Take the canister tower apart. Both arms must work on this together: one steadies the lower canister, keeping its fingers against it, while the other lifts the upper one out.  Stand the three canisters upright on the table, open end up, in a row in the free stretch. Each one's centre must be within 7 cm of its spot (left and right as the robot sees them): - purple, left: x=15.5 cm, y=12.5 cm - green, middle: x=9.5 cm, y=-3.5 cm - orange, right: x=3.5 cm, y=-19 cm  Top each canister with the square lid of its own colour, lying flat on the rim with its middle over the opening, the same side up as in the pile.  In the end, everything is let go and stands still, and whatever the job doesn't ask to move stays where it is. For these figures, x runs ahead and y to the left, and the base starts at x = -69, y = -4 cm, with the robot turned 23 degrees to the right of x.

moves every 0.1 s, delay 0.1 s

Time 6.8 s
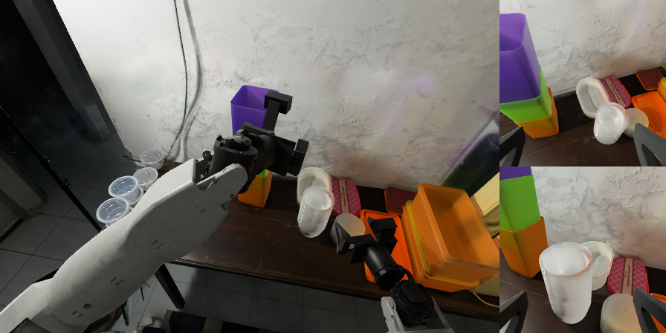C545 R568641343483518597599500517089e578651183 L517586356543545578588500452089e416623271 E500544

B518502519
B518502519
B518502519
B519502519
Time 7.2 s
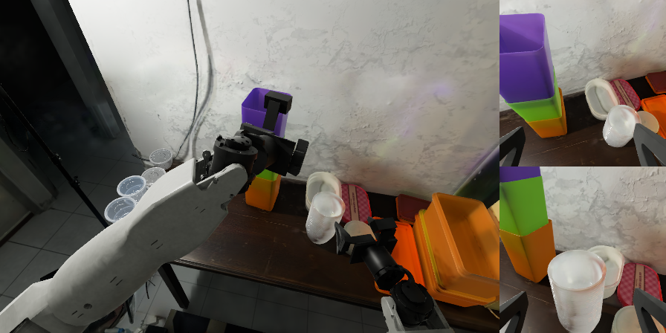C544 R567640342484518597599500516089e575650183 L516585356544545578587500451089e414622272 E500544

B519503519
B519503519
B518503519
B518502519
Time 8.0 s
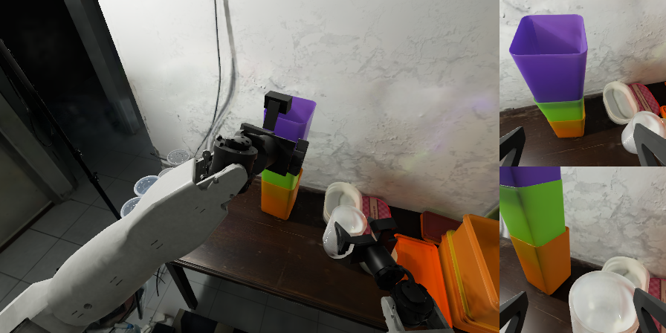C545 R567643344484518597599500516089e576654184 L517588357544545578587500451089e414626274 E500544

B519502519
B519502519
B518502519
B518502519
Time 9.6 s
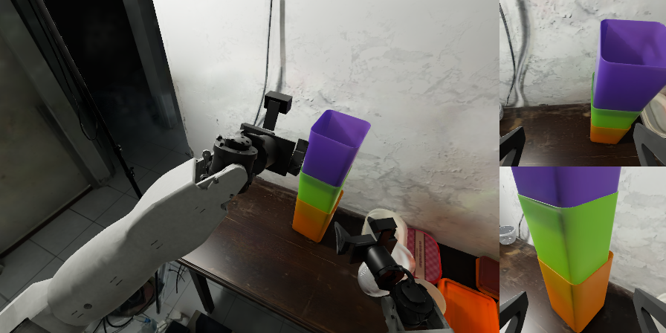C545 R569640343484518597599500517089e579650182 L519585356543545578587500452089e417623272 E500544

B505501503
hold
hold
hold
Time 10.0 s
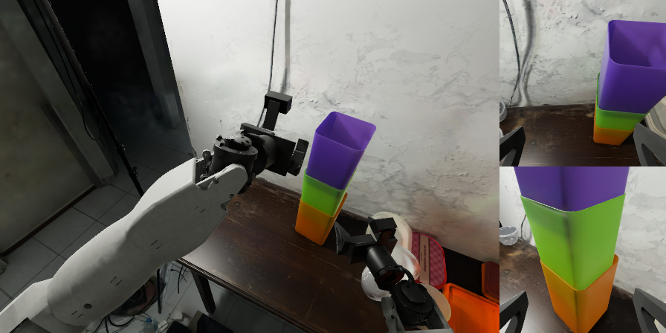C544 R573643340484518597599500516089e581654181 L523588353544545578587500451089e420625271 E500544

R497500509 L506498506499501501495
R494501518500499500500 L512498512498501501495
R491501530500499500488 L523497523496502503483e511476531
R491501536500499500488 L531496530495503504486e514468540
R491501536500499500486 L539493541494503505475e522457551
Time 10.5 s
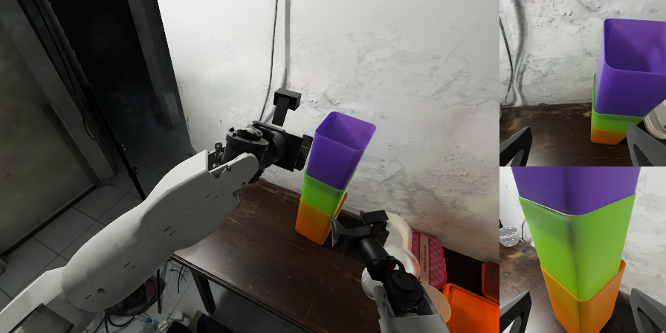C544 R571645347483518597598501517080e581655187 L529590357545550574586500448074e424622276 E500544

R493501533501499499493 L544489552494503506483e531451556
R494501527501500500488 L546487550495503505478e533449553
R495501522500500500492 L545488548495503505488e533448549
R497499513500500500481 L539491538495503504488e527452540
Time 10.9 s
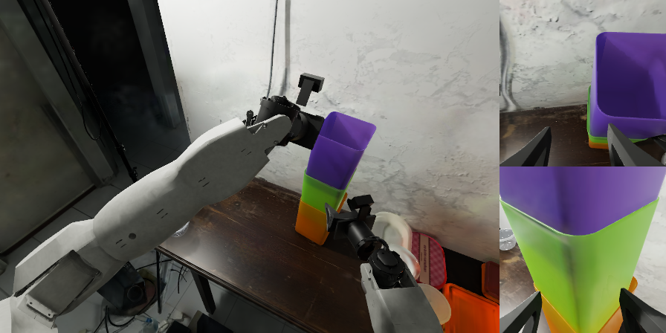C544 R568647359482518597598500518064e581657199 L540590371544557569584501446042e431610291 E500544

R498497507501500500485 L529490532496502503495e520457532
R499498503500500500488 L516489520e507465521
R499498503 L504489509
L499494501
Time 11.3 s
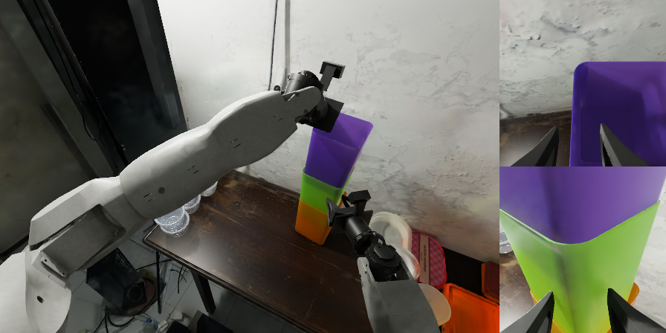C544 R568646361482518597598500518044e580657202 L551588380544562565582502443034e437597301 E500544

L497500501e494491502
Le495492502
L499498501
L499495502
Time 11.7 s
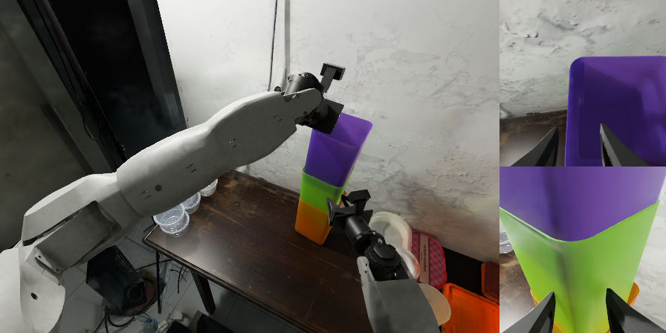C544 R568646362482518597598500518043e580657202 L550589379544562565582502443034e436595301 E500544

L500498500
hold
hold
R500498500
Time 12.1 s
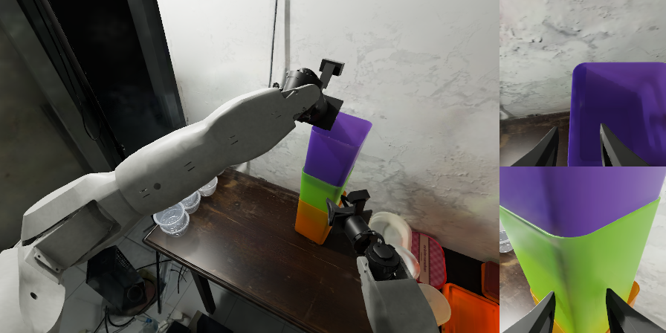C544 R567647362482518597598500518043e580657202 L550588380544562565582502443034e436595301 E500544

R500498500 L500498500
R500498500 L500498500
R500498500
R500498500
R500498500
R500498500
R500498500 L500498500
hold
R500498500
hold
hold
hold
R500498500
R500498500
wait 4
R500498499 L502503506
R499498499501501500500 L504508513499501500500
L506513519499501500494e498479508
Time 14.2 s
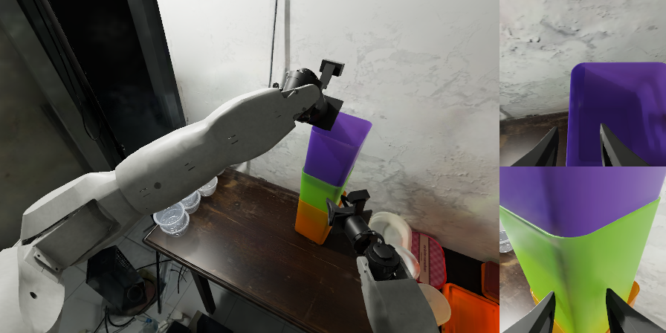C544 R567647362482518597598500518043e580657202 L550589381545562565582501443034e436594302 E500544

L508514521498502500494e498473510
R500498500 L506506518500501500488
R501498500 L503499518501498500492
R501498500 L503499509501499500476e498479507
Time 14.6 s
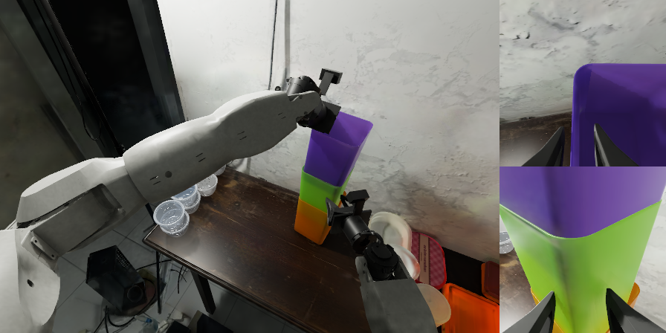C544 R567646362483518597598500518043e579657202 L553596388545564562581499441022e436588304 E500544

R501498500 L505499501500501500480e494474507
R500498500 L502495499501501500493
R498498500 L499494501
L500491500e495480504
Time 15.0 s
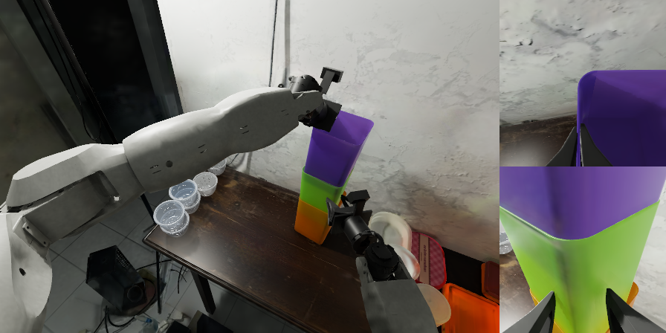C544 R567646362483517597598500518043e579657202 L554596389545563563581501441002e435582306 E500544

L501486499e495474506
R500498501500500500495 L500475501
R500499501500500500495 L501471502
L501470501
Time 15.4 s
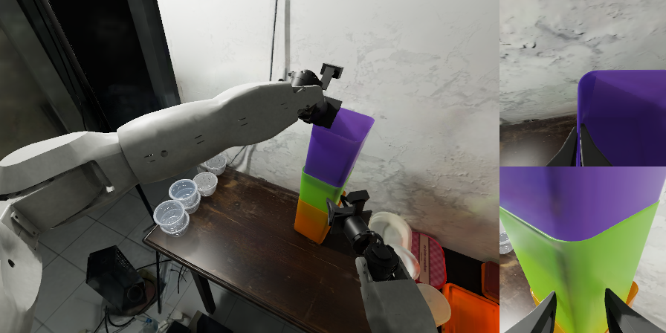C544 R567646362483517597598500518040e579657202 L554593389545564563581500442002e433576308 E500544

L501469500e498468506
L501470500e497464506
L501466503
L499477504
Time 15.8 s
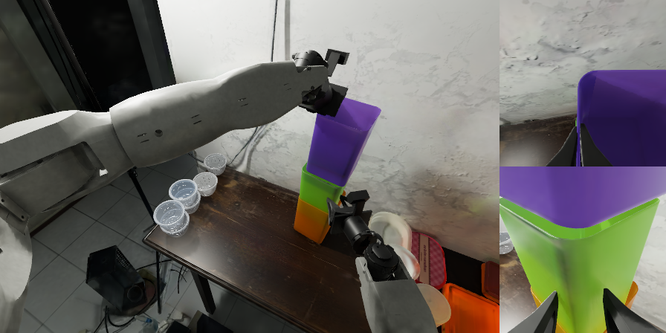C544 R567646362483517597598500518038e579657202 L555585388545564562581500441002e433568309 E500544

L498490503e499489501
L499498501e499493500
hold
L500497501
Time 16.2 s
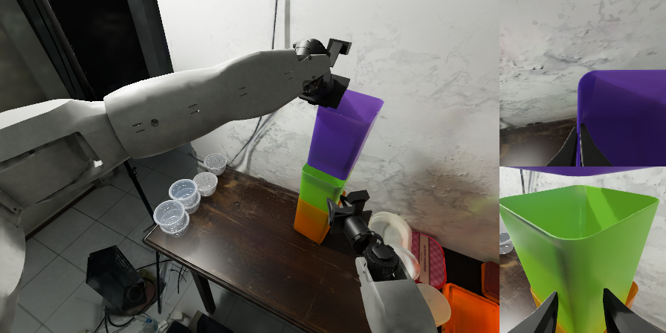C544 R567646362483517597598500518038e579657202 L555581389545564563581500441002e433564310 E500544

L500495501
L499497501
L500498500
L500498500
hold
L499498500
hold
R499498500
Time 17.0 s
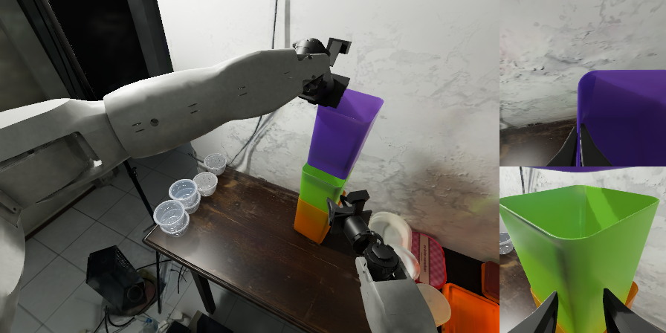C544 R567646362483517597598500518038e579657202 L554581389545563563581500441002e433564310 E500544

hold
hold
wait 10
R501498496500500500525 L491498499
R502498491500500500525 L482497497
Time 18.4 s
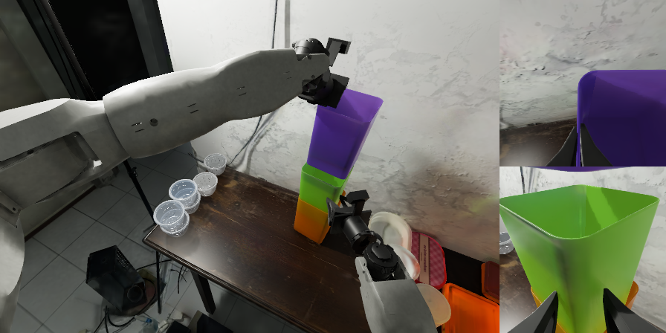C544 R567647362483517597598500518043e579657202 L554581389545563563581500441002e431564309 E500544

R504499484500500500520 L462496494
R506500478500500500507 L448496492e453486481
R508510476495502499508 L433497490e441486473
R511517477490504498506 L423494491
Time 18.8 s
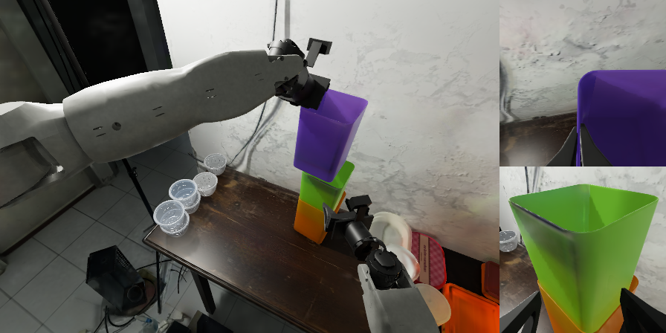C544 R567647356482519597598500518068e579657197 L541580386546563562580499441002e420563304 E500544

R509524483489504498506 L419501488e436497459
R507527489491503498500 L415511485500498501498e435500452
R505525495495502499500 L412525483e436504446
R503523497 L409535482500497501498e437508440
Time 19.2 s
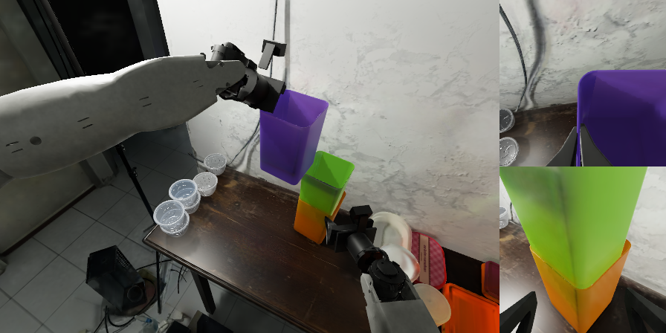C544 R570656351487531594599500514074e579656192 L517580382546562563581500441002e400561292 E500544

R502512498 L414554483500496501498e444516440
R502504498 L420567483500494500498e451521441
R502499499 L437585484499494501498e465529451
R502497500 L454594485498494501498e479533463
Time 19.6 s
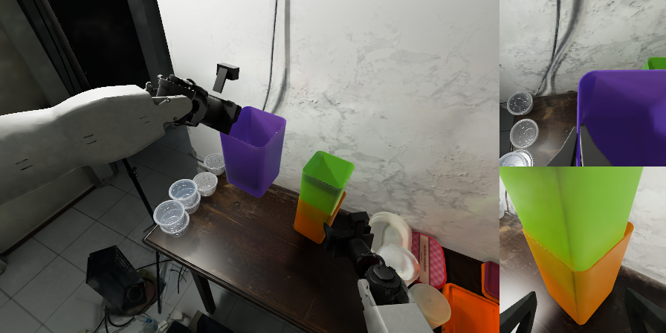C544 R570661350487533594599500513075e579656191 L493593379543561567584501445002e385566277 E500544

R502498500 L474594487498495501498e492536477
R501498499 L489590488498496500498
R501498500 L493586491499496500498
L494580493499496500498
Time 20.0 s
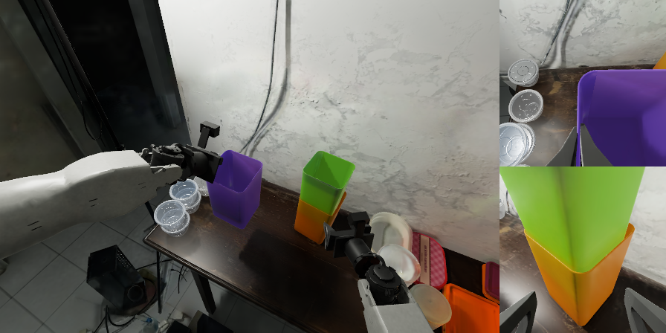C544 R570661350487532594599500513075e579656191 L483628375537562569587502451002e381578268 E500544

L496570495499497500498e510535494
L498562497e512534495
L500553498e511529496
L502550494
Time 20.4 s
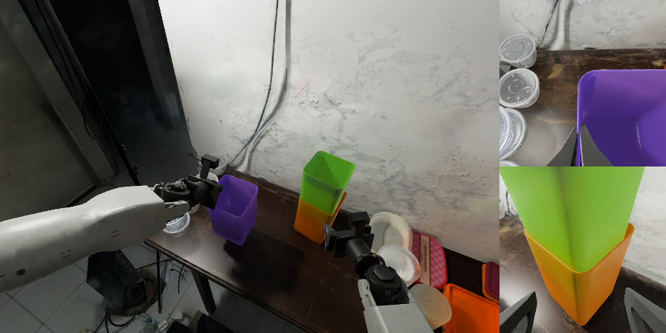C544 R570661350487532594599500513075e579656191 L480652375535561571589502455002e384588266 E500544

L503534494
L504520497
L504503502
L503499501
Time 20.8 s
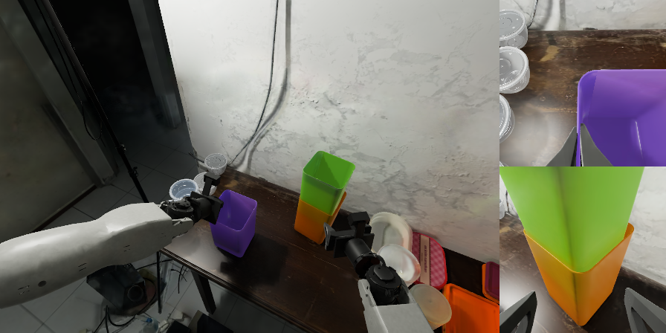C544 R570661350488532594599500513075e579656191 L480665373534563570589501455002e386594266 E500544

L502499499500500500530
L502499499500500500530
L502500499500500500523
L501501498500500500505
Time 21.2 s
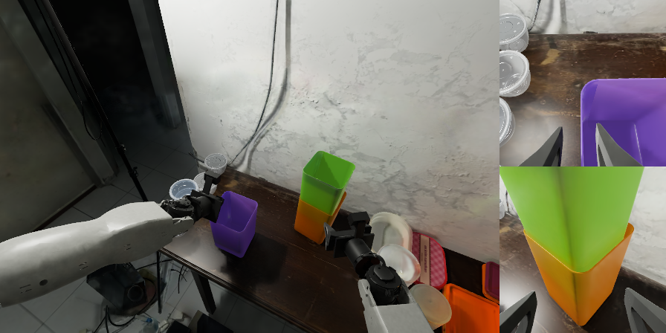C544 R570661350488532594599500513075e579656191 L480665374535562570589501455029e386594266 E500544

hold
hold
hold
hold
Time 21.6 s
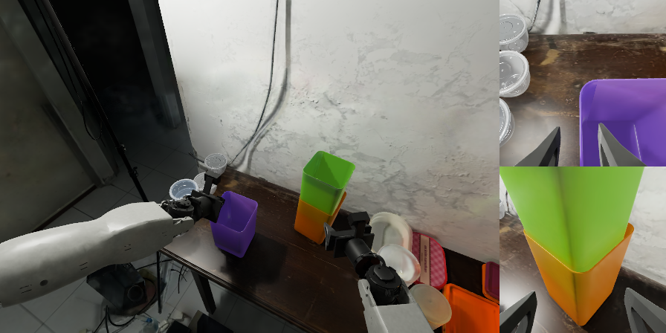C544 R570661350488532594599500513075e579656191 L481665374535562571589501455031e386594266 E500544

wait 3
R499506505 L502491501
R499513511499499500500 L504482501
R497519518498498500495 L508466502
R496515523499498500495 L510454504
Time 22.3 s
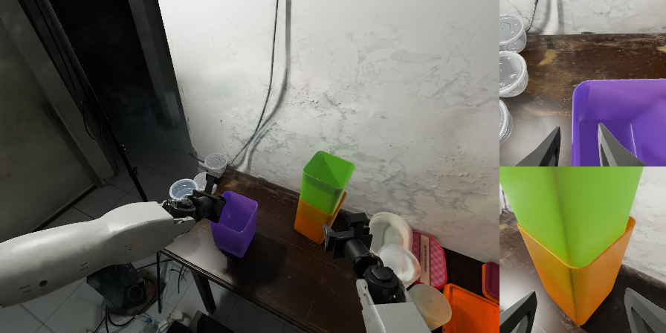C544 R571665352488533593599500513074e579656193 L482662373535563570589501455031e386594266 E500544

R496508524500499500489 L515440507
R495504521500499500492 L521434507500501500500
R496500513501500500481 L534437507498502500500e512495518
R497497507501500500485 L544442509498503500500e522501525
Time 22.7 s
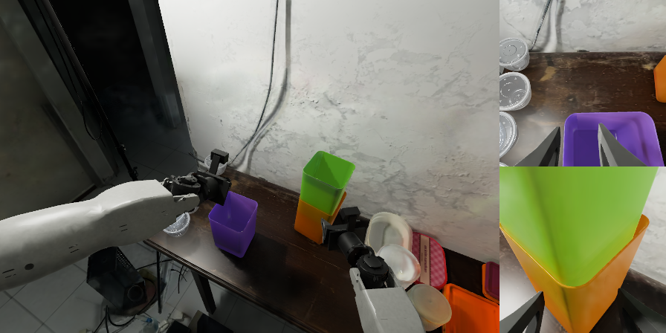C544 R570669360487534593599500514058e579657200 L488641375534563570589502455031e387589270 E500544

R497498503500499500488 L559459508496505500500
R497498502 L569477502492507501500
R498499501 L573486507492507500500
R498499501 L574488512494506500500
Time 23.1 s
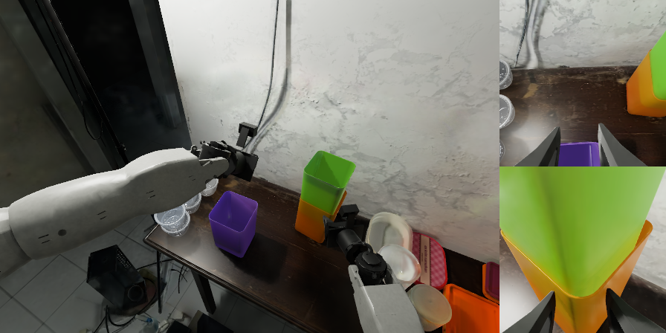C544 R570669361487533593599500514043e578657202 L509627378537568563587499450031e399590282 E500544

R498499500 L573493513494506501500e558501540
R498499500 L576497511492507501500e562498539
L571497510493506500500e559493535
L565496509494506500500e554488531
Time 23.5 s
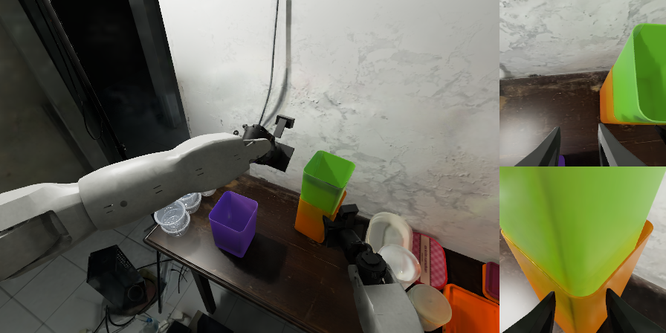C544 R569669362486533593599500514043e578657202 L532626382540573555584495445031e417591295 E500544

L549496506496505501500e541485524
L533494504497503500500
L513493503
L501498504
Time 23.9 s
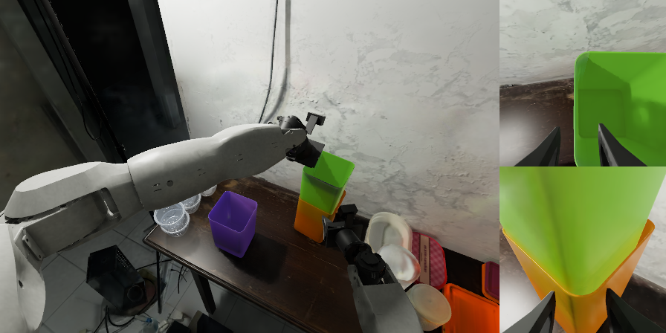C544 R569669361486533593599500515043e578657202 L550626383543576548580493441031e432588303 E500544

L498499502
L498498501
L499498501
L499498501
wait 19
L503504504
L506510508
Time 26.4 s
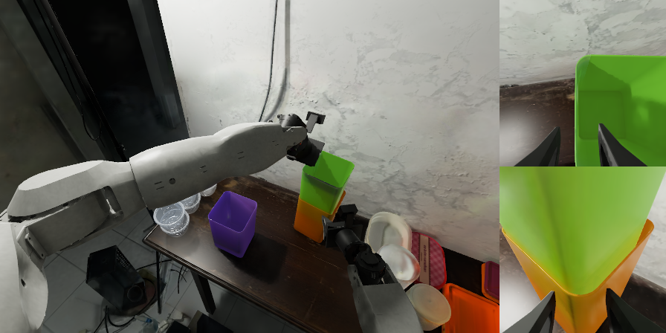C544 R569669362486533593599500515043e578657202 L549626384543577548580492441031e433588304 E500544

L509514513500499500496
L514516512e516491508
L514515509500500499490e514489508
L510509508501500500492
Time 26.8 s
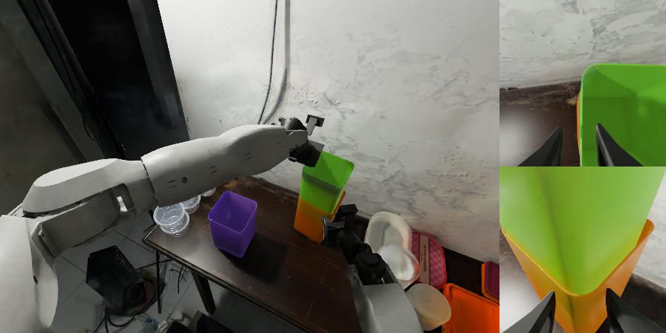C544 R569669362486533593599500515043e578657202 L552634388542578547581492442026e437588305 E500544

L507495508502499499476
L503493505501499500480
L502495502501500500493e500488504
R500498501 L502496501e499486504
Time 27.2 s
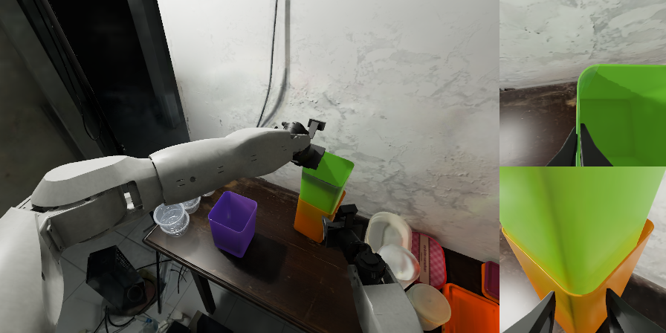C544 R569669362486533593599500515043e578657202 L553636390542578547581492442002e439586306 E500544

R500498501501501500495 L502486502
R500498501501500500495 L502482501
L501480501
L501478501
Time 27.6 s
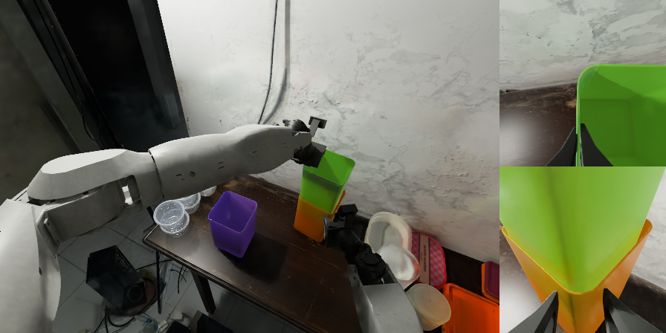C544 R569669362486533593599500514038e578657202 L554634390542577548581492442002e439583307 E500544

R499499501 L500472502
L500468502e496476505
R500499501500500500495 L501466501e496472506
R500498501500500500495 L501463503
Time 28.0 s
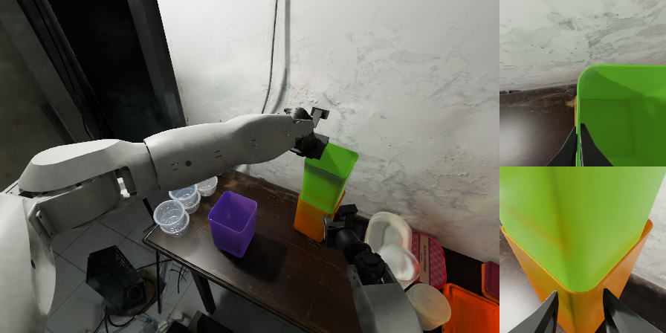C544 R569669362486533593599500515037e578657202 L554626390542578547581492442002e438579308 E500544

R500498501500500500495 L501468502
L500476501
L500488500
L500495500e499488502
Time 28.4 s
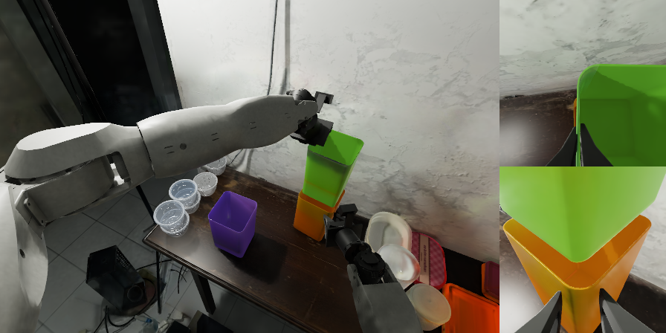C544 R569669362486533593599500515032e578657203 L554615391542577548581492442002e438573310 E500544

L500497500e499489501
L501493501
L501495500
L501495500
